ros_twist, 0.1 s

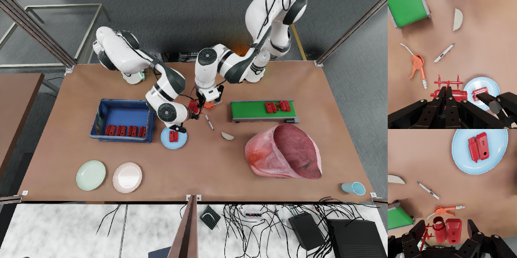R 496 -15 287, -41 16 -90, -31 -95 -2, 80. L 448 62 317, 0 -1 -100, 95 -32 0, 4. Camera 869 24 1056, -34 -1 -94, 0 100 -2

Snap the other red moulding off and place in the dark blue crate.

right_twist: {linear: {x: 0.000, y: 0.000, z: 0.000}, angular: {x: 0.00, y: -0.02, z: 0.02}}
right_gripper: {position: 0.080}
left_twist: {linear: {x: 0.000, y: 0.000, z: 0.000}, angular: {x: 0.00, y: 0.00, z: 0.00}}
left_gripper: {position: 0.000}
